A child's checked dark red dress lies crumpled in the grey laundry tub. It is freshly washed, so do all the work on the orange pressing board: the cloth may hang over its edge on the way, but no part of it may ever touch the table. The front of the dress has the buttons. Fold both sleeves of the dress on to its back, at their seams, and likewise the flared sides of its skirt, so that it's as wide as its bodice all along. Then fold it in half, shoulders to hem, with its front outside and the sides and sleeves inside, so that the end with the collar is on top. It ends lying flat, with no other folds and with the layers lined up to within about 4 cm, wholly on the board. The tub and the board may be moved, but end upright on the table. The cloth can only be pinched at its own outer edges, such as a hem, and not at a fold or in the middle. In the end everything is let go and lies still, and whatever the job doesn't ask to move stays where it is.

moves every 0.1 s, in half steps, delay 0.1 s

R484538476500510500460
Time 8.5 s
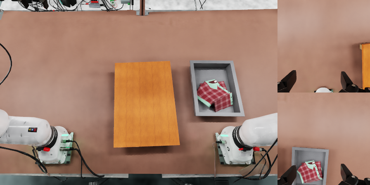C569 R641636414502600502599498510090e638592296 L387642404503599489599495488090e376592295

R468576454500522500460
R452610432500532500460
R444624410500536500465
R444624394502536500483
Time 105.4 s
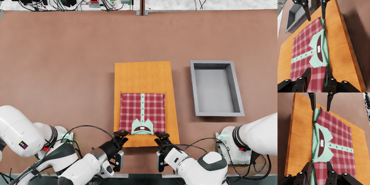C569 R522720271456568558497434575036e650622208 L484719273554566553488568427036e340661200

R510380496506498496500 L480388490e450484530
R504370506508498496500 L488376498e466488522
R500364508508500496500 L496370502
R498400506508500496500 L496406502
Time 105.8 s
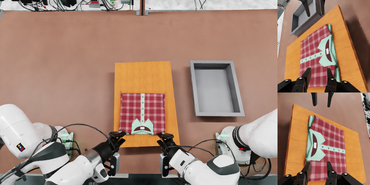C569 R524703269456569557496435576036e661620213 L482703271554567551487566426036e333656205

R498438504508500496500 L498442500506496500500
R500472504508500496500 L498472496508498500500
R502486508508502496500 L498482494510498500500
R504490508508502494500 L498484494510498500500
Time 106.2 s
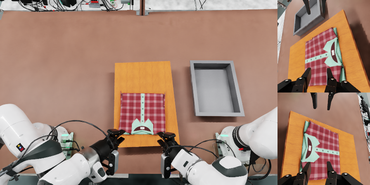C569 R523694269455569557497435576036e666620214 L482695272553568550488565425036e333654206

R504490508508502494500 L498484494510498500500
R500490506508500496500 L498482496510498500500
R498490504 L500480498508498498500
R496494504 L500482502506498496500
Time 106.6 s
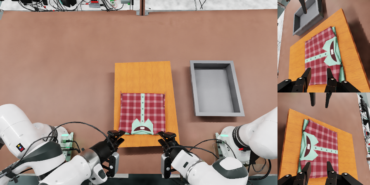C569 R524694269457568559496433575036e666621214 L482695270552568551486566426036e333655205

R496498504 L500486504504498496500
R496502504 L500492504
R496502502
R498504500
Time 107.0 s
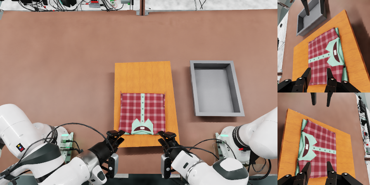C569 R524693270457568560495432573036e666622213 L482693271553566553488568428036e332659205

L500506500
L500506500
L500506500
L500506500
L500506500
L500506500
L500506500
L500504500
L500504500
L500504500
L500504500
L500504500
L500504498
hold
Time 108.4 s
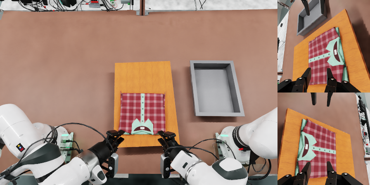C569 R524693270457567560495432573036e666622213 L481693271553566554488568428036e332659205

hold
hold
L502496500
L502496500
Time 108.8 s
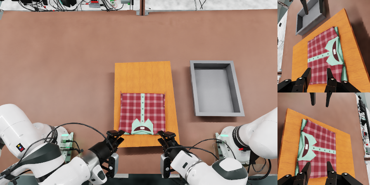C569 R523693270457567560495432573036e666622213 L481694271552567553488568427036e332658205

hold
hold
hold
hold
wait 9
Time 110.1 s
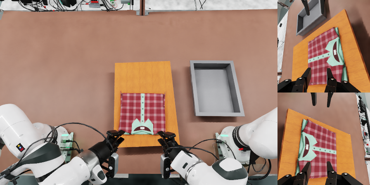C569 R523693270457568560495432573036e666622213 L482693271553566553488568427036e332658205

hold
hold
hold
hold
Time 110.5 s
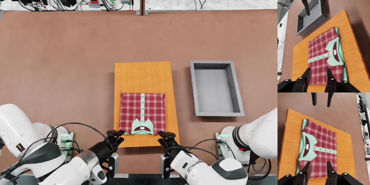C569 R523693270457568560495432574036e666621213 L482693271553566553488568427036e332658205

done
